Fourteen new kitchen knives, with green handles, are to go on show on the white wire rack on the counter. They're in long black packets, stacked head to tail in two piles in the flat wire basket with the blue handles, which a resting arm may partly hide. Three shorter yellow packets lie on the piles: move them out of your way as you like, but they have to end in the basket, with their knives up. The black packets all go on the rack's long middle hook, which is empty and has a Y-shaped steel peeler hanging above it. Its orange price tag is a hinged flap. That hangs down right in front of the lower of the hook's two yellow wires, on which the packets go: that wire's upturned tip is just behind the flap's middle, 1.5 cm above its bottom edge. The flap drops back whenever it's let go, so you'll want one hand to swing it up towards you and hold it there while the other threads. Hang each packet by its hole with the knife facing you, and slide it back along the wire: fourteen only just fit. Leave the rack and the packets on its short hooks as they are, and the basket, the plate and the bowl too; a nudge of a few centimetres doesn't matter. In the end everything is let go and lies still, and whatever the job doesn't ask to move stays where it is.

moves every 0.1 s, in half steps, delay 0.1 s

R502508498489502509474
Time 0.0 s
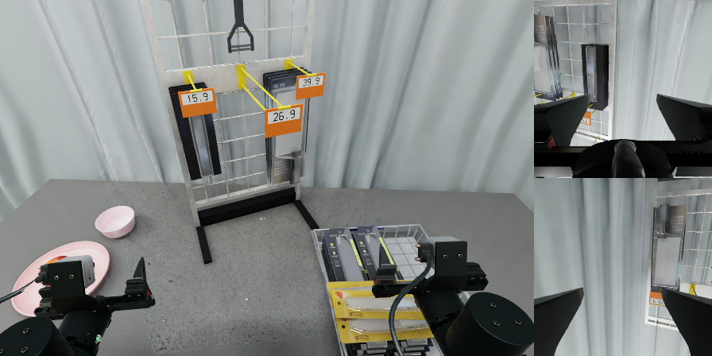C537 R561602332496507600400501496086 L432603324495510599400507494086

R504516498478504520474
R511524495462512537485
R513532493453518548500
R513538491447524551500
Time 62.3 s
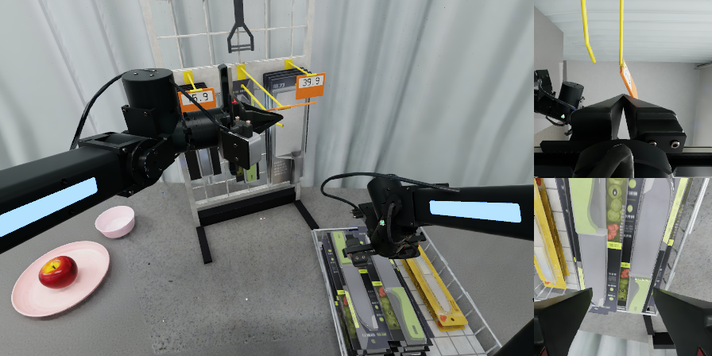C537 R562638346504597524401507489067 L505548354593502536500400504000

R568566440457508512500
R529574467479502508500
R501546490496498504500
R500516500
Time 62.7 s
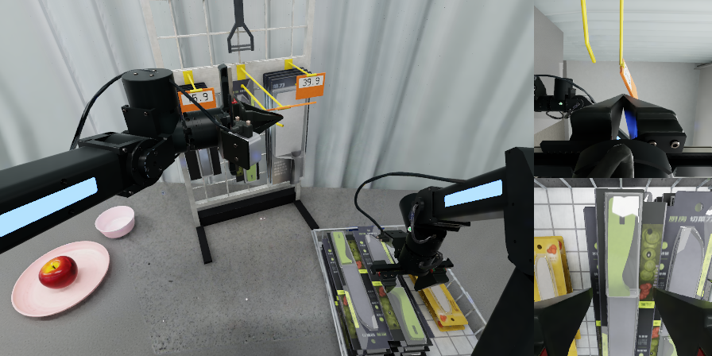C537 R574650335499600498400499494067 L505548354593502536500400504000

hold
hold
hold
R498498496
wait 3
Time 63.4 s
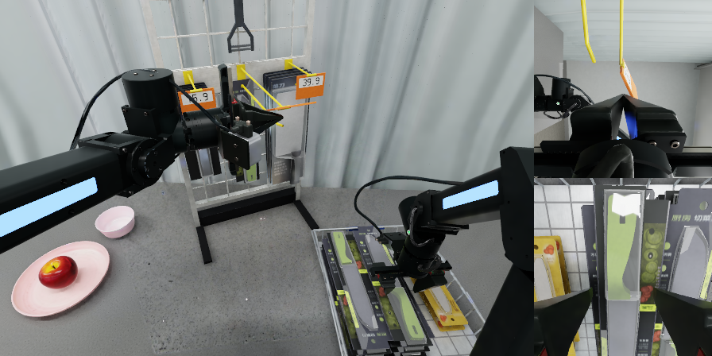C537 R574651336499600499400499494067 L505548354593502536500400504000

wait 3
R500506500
R500512500
R500512500
R500514502
R500516502
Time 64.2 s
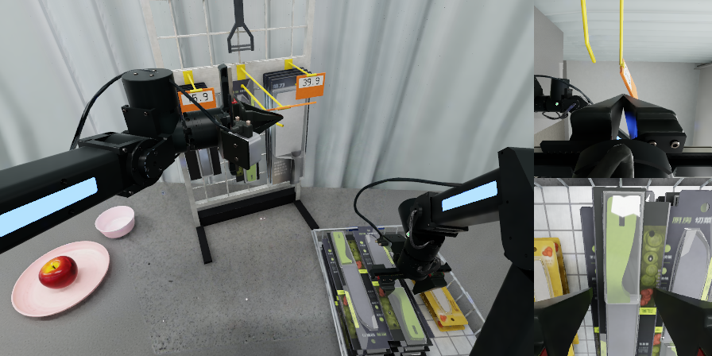C537 R574652335499600499400499494067 L505548354593502536500400504000

R500512502
R498512502500502502500
R498514502
R500512502
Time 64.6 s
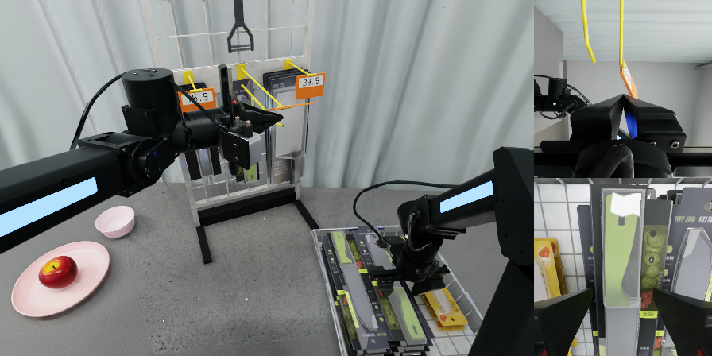C537 R574654335498600499400498494067 L505548354593502536500400504000

R500506502
hold
hold
hold
R500502500500500500460
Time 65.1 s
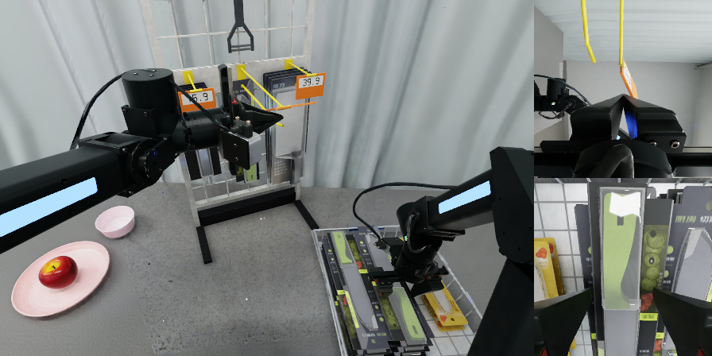C537 R574655336498600499400498494067 L505548354593502536500400504000

R500502500500500500460
R500502500500500500460
R500502500500500500460
R500500500500500500460
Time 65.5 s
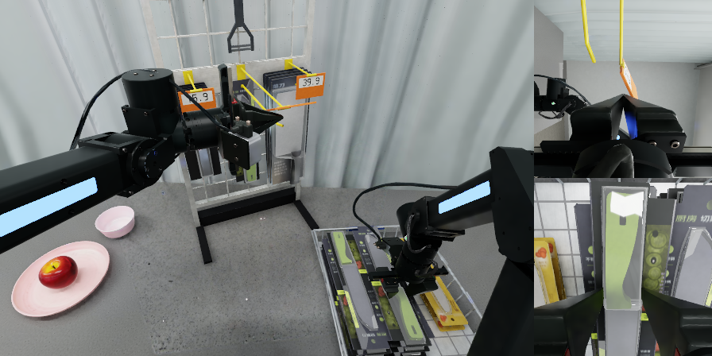C537 R574655336498600499400498494041 L505548354593502536500400504000

R500500500500500500460
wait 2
R500474500
R500448500
R475410506518498496490
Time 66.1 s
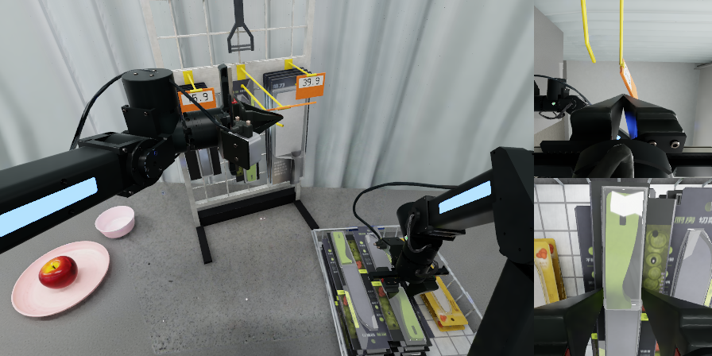C537 R574654335498600498400498494041 L505548354593502536500400504000

R451390514539494492490
R418400517561490492490
R404418517575492495490
R395424529584492508490
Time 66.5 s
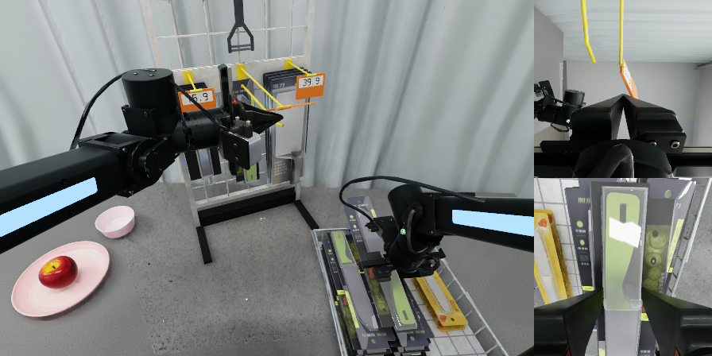C537 R562636336501597526401504487041 L505548354593502536500400504000

R394418539589494518490
R394414539588494530490
R396412539585494538490
R404412537575492541490
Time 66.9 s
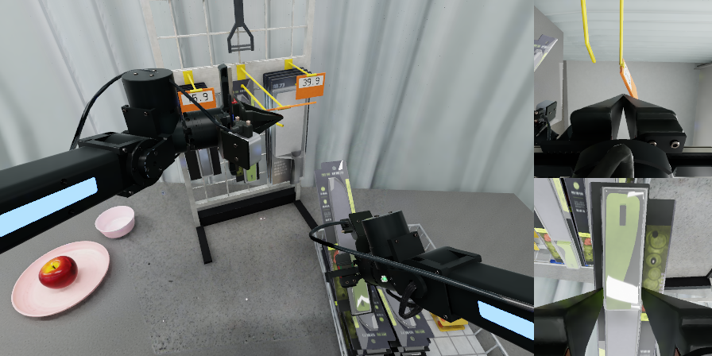C537 R541625339486572568402500480041 L505548354593502536500400504000

R413412534566492542490
R413420534559490534490
R411428532556488523490
R417440533548490504490
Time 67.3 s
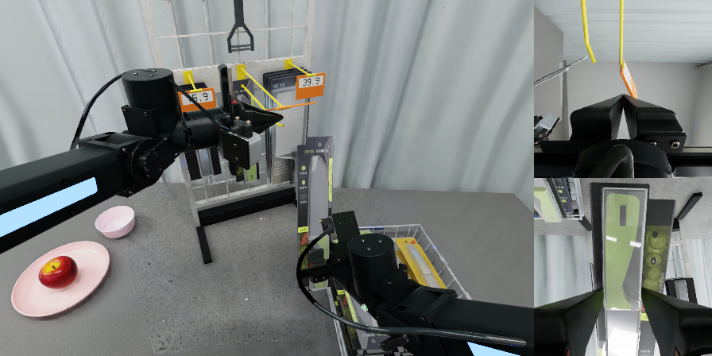C537 R523616344467540586406490469041 L505548354593502536500400504000

R427448531543494490490
R460458522529500491490
R487464515518502498490
R501470510512504503490
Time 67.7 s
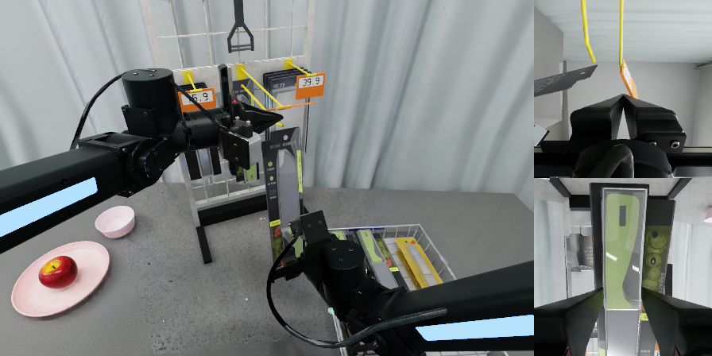C537 R511613347463526589408501462041 L505548354593502536500400504000

R501476508508504505490
R501476508508504505490
R501478508508504505490
R499480506506502505490
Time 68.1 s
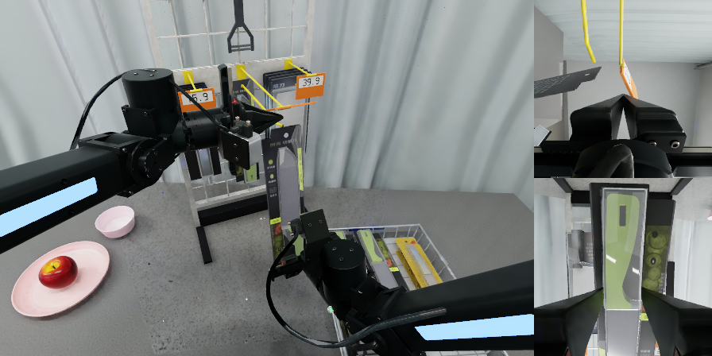C537 R512612347464524590407501463041 L505548354593502536500400504000

R500486504
R500494502
hold
hold
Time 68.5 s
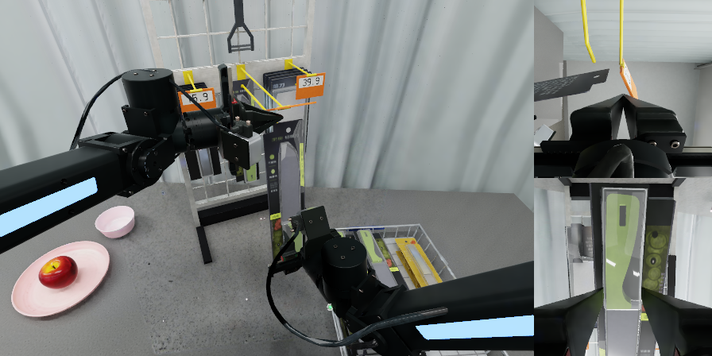C537 R511609348464522591407500463041 L505548354593502536500400504000

R497500508
R493500515
R490500519
R490500519
R488502519
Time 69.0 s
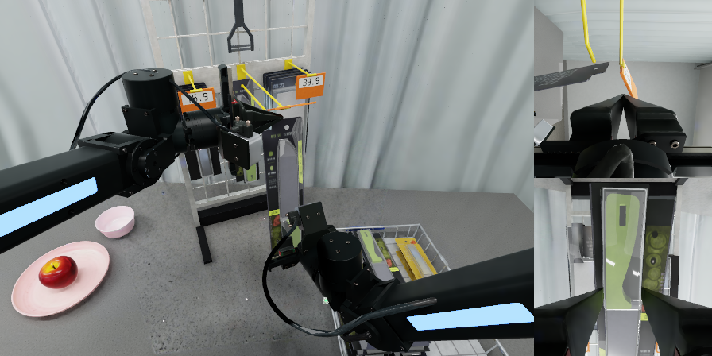C537 R511609351465522591407501464041 L505548354593502536500400504000

R488504519
R488504517
R490504517
R490506519
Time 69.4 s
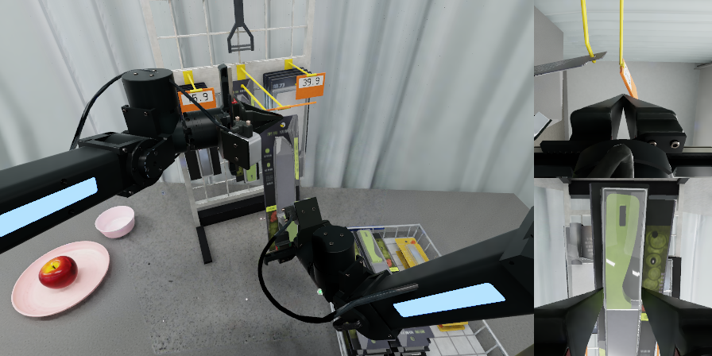C537 R509610355465522591407501464041 L505548354593502536500400504000

R488506519
R488504519
R488502519
R493502511
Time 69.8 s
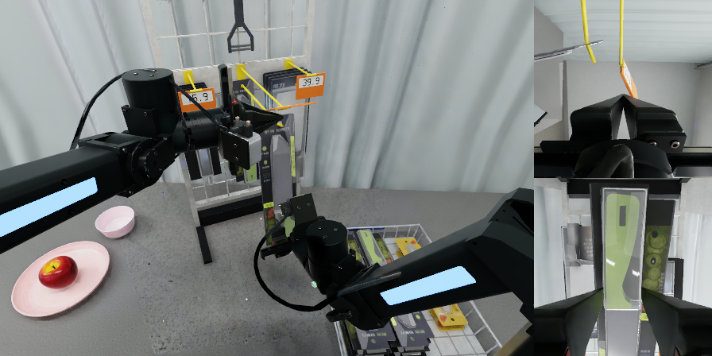C537 R508611359465522591407501464041 L505548354593502536500400504000

R496502504
R496500500
hold
hold
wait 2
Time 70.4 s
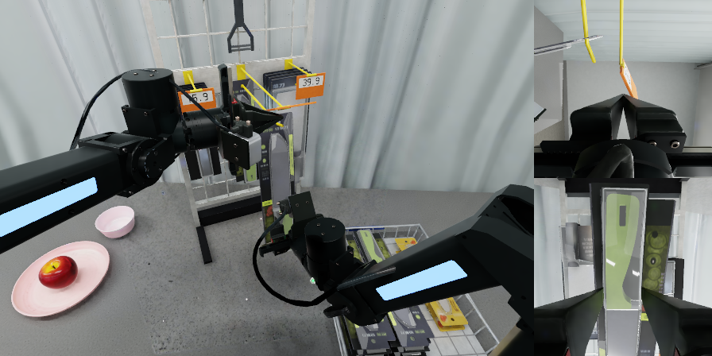C537 R507611360465522591407501464041 L505548354593502536500400504000

hold
hold
R493500515
R485500533502500500490
R476500564504500500490
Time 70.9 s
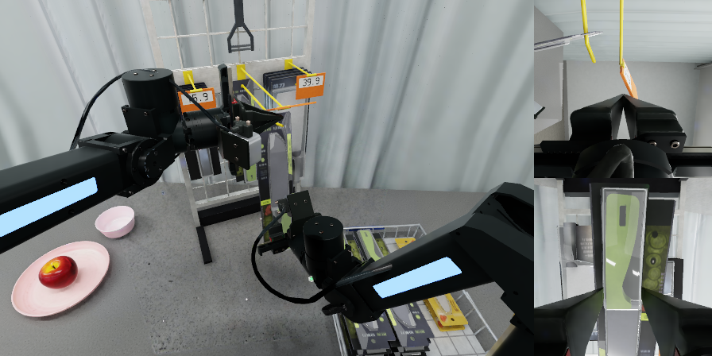C537 R506611362464522591407500463041 L505548354593502536500400504000

R468500585506500503490
R465498595508500503490
R463500595508500503490
R463500595506498501490
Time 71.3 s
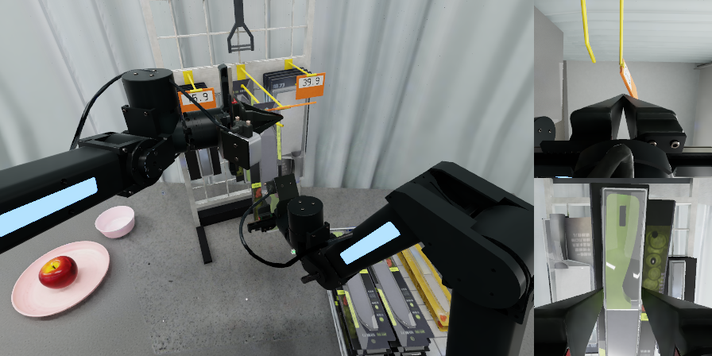C537 R500611378464518592407500464041 L505548354593502536500400504000

R463502595506498501490
R463504595
R463504595504500500490
R465506595504500500490
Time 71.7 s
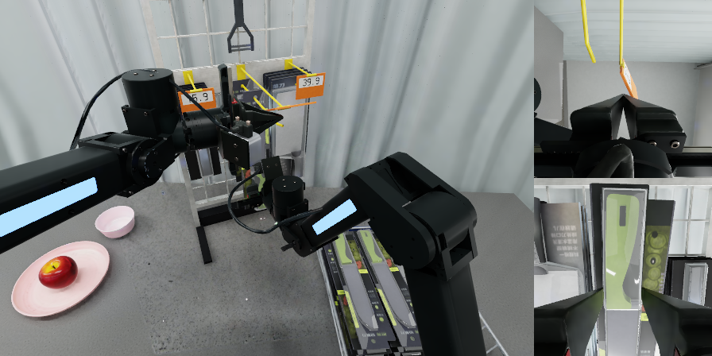C537 R492611397464514592407500463041 L505548354593501536500400504000

R465506597506500501490
R473508578
R479510558502500500490
R487510529
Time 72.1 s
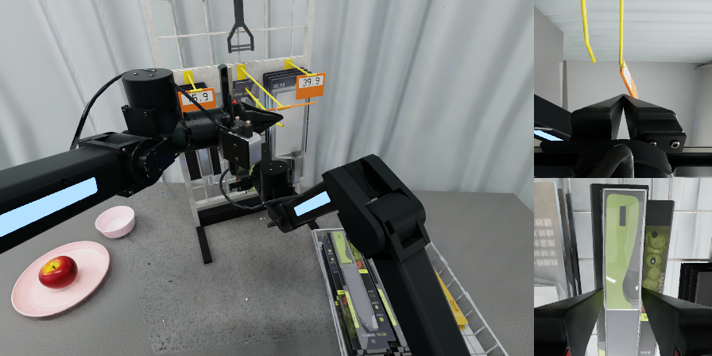C537 R486612414464509593407500464041 L505548354593501536500400504000

R495510510
R500508500
R500508500
R500508500
R500508500
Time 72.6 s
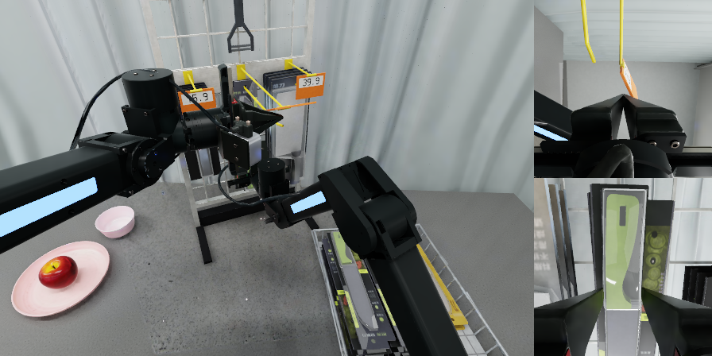C537 R485612416464509593407500464041 L505548354593501536500400504000

R500506500
hold
hold
hold
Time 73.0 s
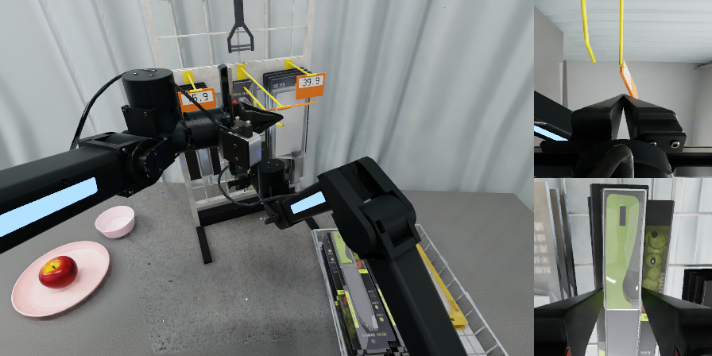C537 R485613416464510593407500463041 L505548354593501536500400504000

R500500500500500500527
R500500500500500500527
R500500500500500500523
R500504500498500500506
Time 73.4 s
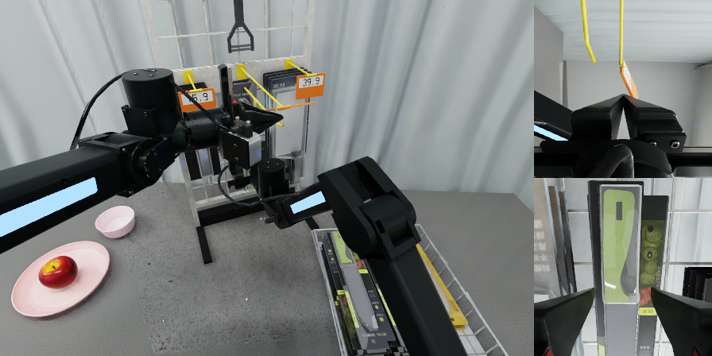C537 R485612416464509593407500463064 L505548354593501536500400504000

R500504500
R500504500
R500504500
R510502479
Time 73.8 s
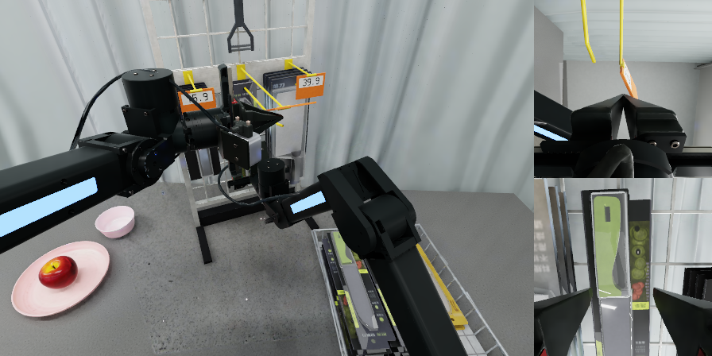C537 R485613416464509593407500463067 L505548354593501536500400504000

R518500455
R532492417
R540484389
R557488381491506513500
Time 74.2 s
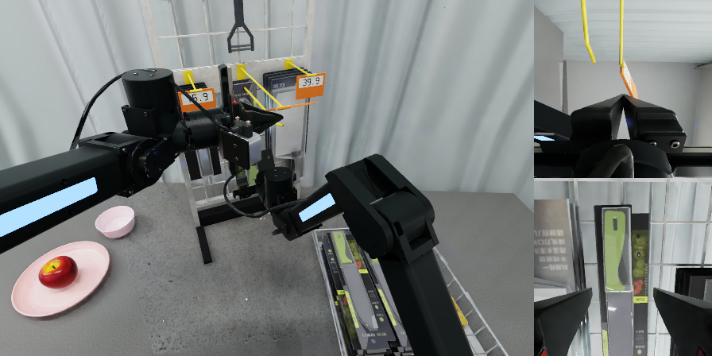C537 R490614405463512592407501463067 L505548354593501536500400504000

R573498382478510524500
R588514416456524546500
R591528446438534561500
R593542468430546568500
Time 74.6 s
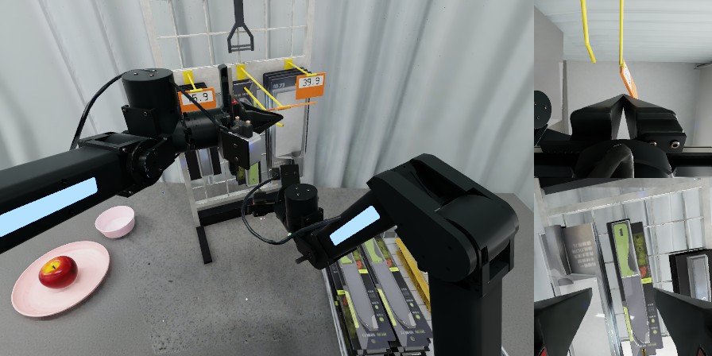C537 R503614386467522592407478472067 L505548354593501536500400504000

R589550474430550568500
R585552476432558566500
R583548475434562566500
R578540477440566563500
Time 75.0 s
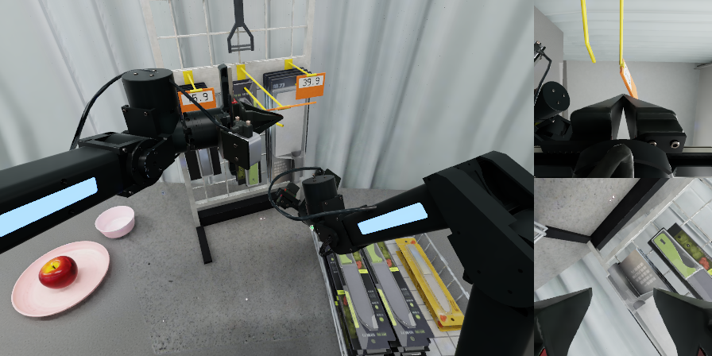C537 R519622381482550585424439520067 L505548354593501536500400504000

R579538475444570561500
R577538475447576557500
R575538475449580556500
R573538475451584550500
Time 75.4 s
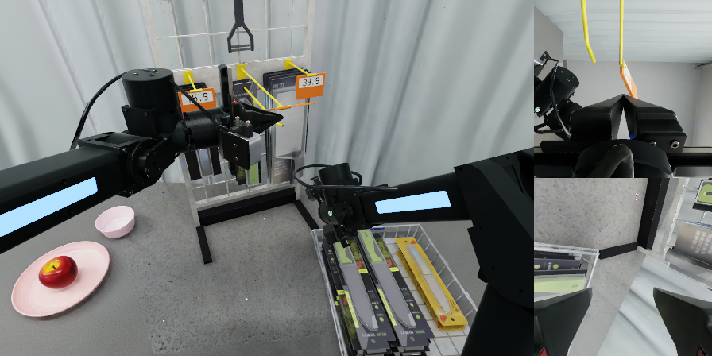C537 R534628378494572569470433568067 L505548354593501536500400504000

R575542471452588546500
R573538471452590542500
R573538471454592538500
R573538469455594534500
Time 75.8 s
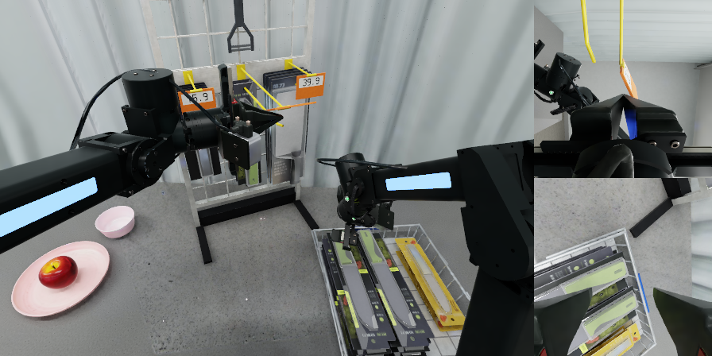C537 R547635374502589546530455584067 L505548354593501536500400504000

R571536468455596530500
R569534468458598524500
R567534466458600520500
R568540464456602516500
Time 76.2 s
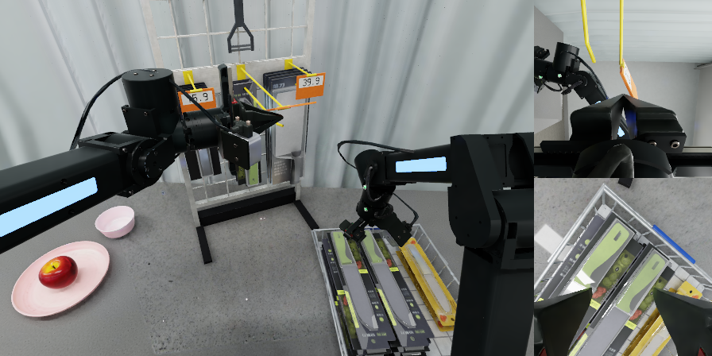C537 R560641372505598520580484558067 L505548354593501536500400504000

R568546464455602512500
R545564468465570507500
R521576472478540504500
R504550482490516501500
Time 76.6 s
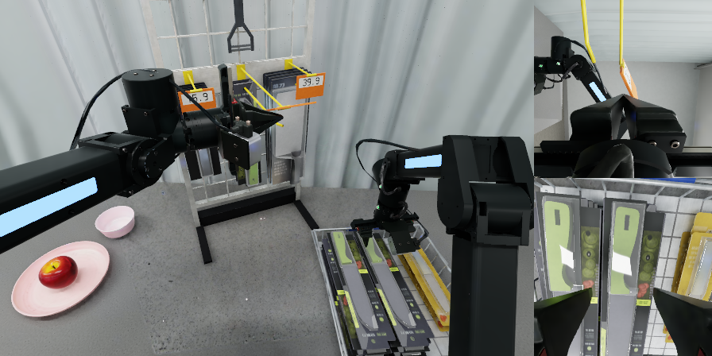C537 R571651368503600497599497512067 L505548354593501536500400504000

R497520488496506502500
R499502490
R499502488
R499500488
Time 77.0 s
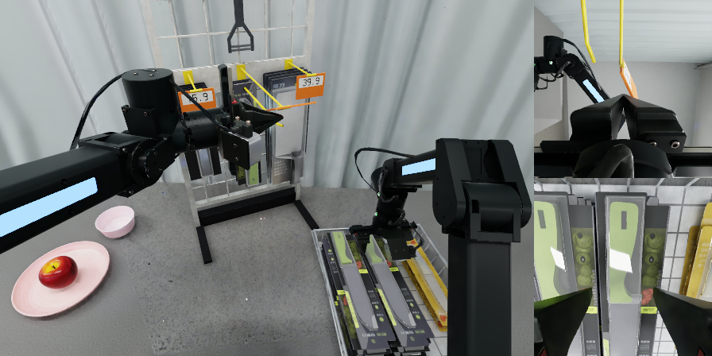C537 R571655368502600495600498508067 L505548354593501536500400504000

R499500488
R499500488
R499500490
R500498496
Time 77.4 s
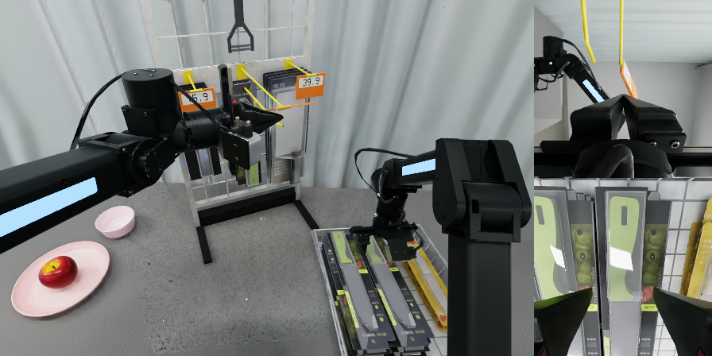C537 R571655366502600494600499507067 L505548354593501536500400504000

hold
hold
hold
hold
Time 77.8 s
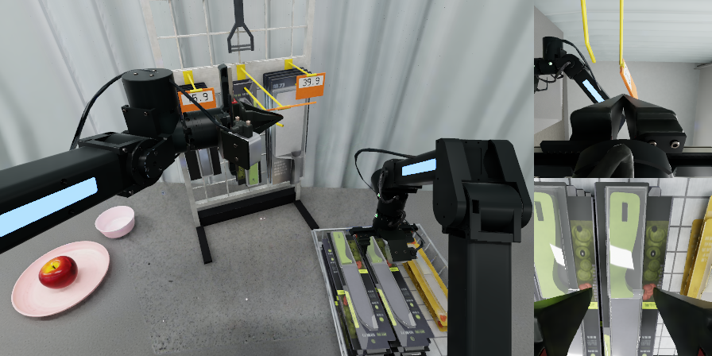C537 R571655366502600493600499507067 L505548354593501536500400504000

R500506502
R500512502
R500510502
R498516500
R498522500
R498520498
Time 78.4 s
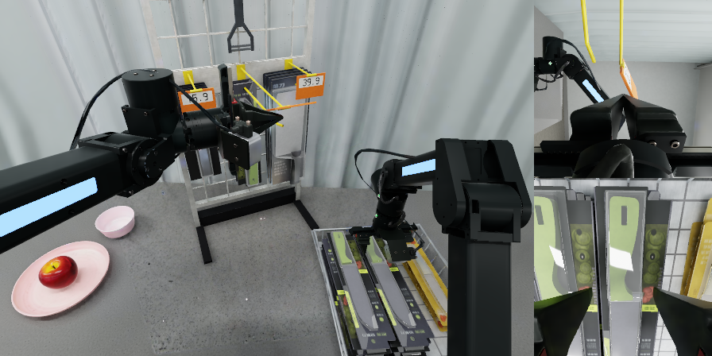C537 R571656367502600494600499507067 L505548354593501536500400504000

R498518498
R496520500
R496518498
R498512498
